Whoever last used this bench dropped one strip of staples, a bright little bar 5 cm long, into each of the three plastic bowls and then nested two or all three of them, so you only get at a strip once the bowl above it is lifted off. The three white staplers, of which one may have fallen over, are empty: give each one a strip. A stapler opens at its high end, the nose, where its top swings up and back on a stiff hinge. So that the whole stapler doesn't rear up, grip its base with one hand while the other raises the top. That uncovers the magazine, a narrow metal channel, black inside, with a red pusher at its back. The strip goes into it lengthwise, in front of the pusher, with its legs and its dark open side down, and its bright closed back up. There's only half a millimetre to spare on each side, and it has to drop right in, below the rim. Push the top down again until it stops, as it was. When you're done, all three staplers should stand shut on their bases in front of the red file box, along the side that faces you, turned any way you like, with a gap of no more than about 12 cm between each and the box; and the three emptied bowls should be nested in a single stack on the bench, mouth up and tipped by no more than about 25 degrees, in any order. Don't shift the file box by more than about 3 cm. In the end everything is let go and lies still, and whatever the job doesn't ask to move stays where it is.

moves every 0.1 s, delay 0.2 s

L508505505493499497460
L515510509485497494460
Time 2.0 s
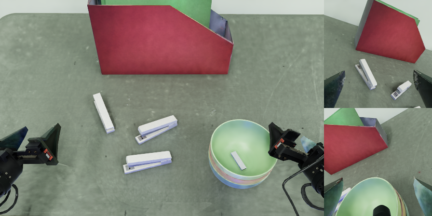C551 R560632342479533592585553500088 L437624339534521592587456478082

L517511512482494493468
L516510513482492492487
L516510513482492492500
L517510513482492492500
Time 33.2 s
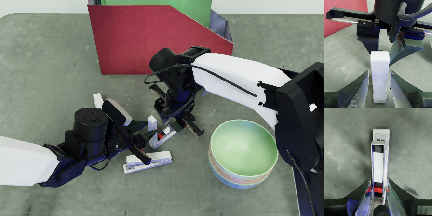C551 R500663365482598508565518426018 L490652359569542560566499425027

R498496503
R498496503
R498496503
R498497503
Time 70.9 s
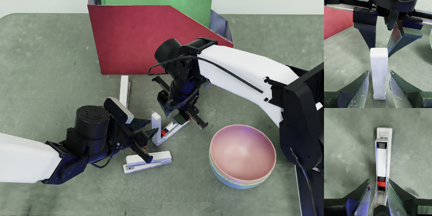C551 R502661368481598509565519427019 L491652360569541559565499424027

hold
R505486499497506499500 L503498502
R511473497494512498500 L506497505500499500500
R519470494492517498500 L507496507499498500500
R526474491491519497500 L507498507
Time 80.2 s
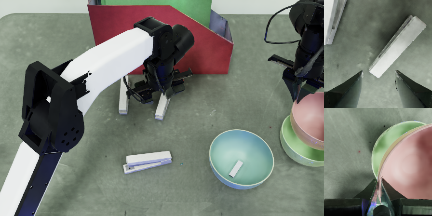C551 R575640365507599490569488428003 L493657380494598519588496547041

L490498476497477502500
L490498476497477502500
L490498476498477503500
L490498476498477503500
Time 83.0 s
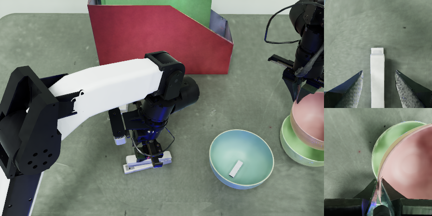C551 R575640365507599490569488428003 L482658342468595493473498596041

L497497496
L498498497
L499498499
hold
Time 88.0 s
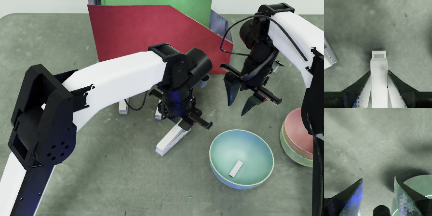C551 R541658373474594477564499423037 L510661368517597515572499431020

R480505501496502505500 L517501512507512493490
R483504501496502505500 L512499507505506495490
R484505501496502504500 L507501502502502497490
R482506500496502505500 L506503501
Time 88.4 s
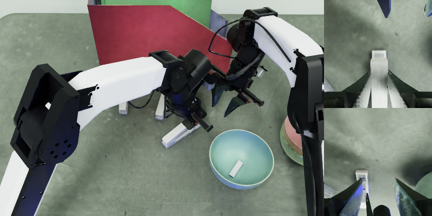C551 R532661375465590473562501421037 L515664372526594520560500420020

R487504499497502503500 L505503501
R490504499498502502500 L505503501
R493506499498502502500 L504503500
R492507498498501502500 L504503500
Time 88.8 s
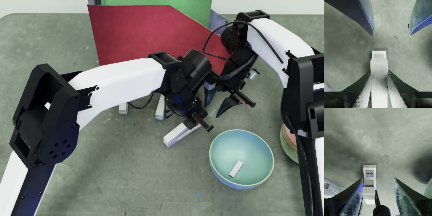C551 R528662376462588472561501420037 L516664372527594520560500420020

R493507497497501502500 L503502500
R493507497 L503503500
R493507496 L503502500
R493507497 L503502500
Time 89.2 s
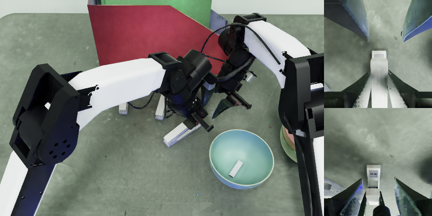C551 R525665375459587471560502420037 L516664373528594521560500420020

R495504497 L503503499
R498503497 L503502499
R499502497 L503502499
R499501498 L503503499
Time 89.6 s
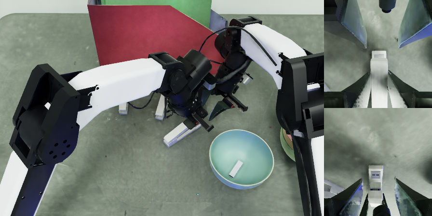C551 R524666375459587471560501420037 L516664373528594521560500420020

L503503499
R499500498 L503502499
L503502499
L503502499
L503502499
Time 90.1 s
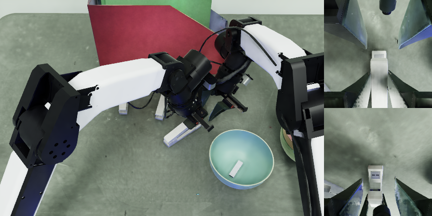C551 R524666375459586470560501420037 L516664373528594521560500420020

L503502499
L503503499
L503502499
L503503499
R494508499500500501500 L501501499
R487516498 L500499500
R487520497
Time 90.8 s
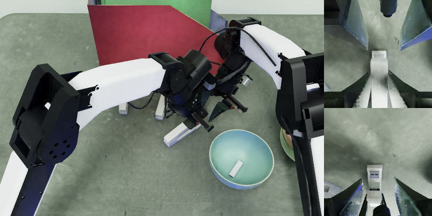C551 R523666375459586470559500420037 L516664373528594521560500420020

R490518497
R496510499
R499504501
R500501501500500500462 L500500499500500500506
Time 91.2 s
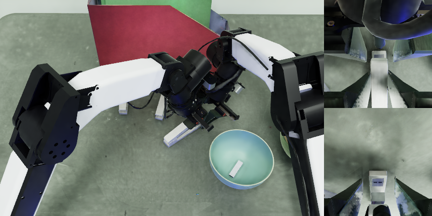C551 R519673373458586469560500420037 L516664373528594521560500420020

R500501501500500500462
R500501500500500500476
R500500500500500500479
R500500500500500500479
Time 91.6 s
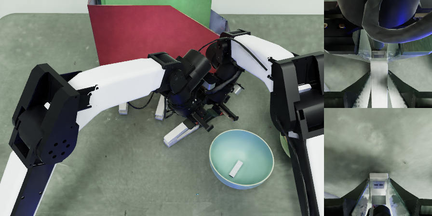C551 R519673373458586469560500420022 L516664373528594521560500420020

R500501500500500500479
L498492498504500494500
L495483496509500488500
L492477493511500485500
R503500502 L493472493512500483500
R506501504 L492473492513501483500
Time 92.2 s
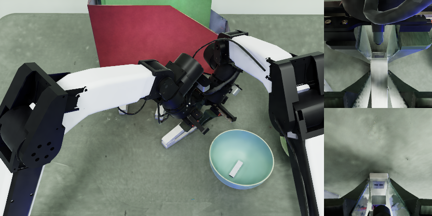C551 R517672372457584468560500420022 L513662371538588528560500420020

R507502505502500498490 L490474490512501483500
R507502505502500498490 L487479489512501483500
R505501503 L485482488512501484500
R502500502 L484486487512501484500
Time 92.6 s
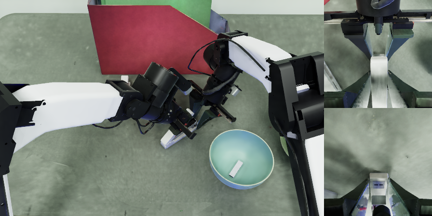C551 R518673372457585468560500420022 L508654367558570543560500420020

R502500501 L483490486512500484500
R502500501 L484493488510500486500
L486496489508501488500
L489498491506501491500
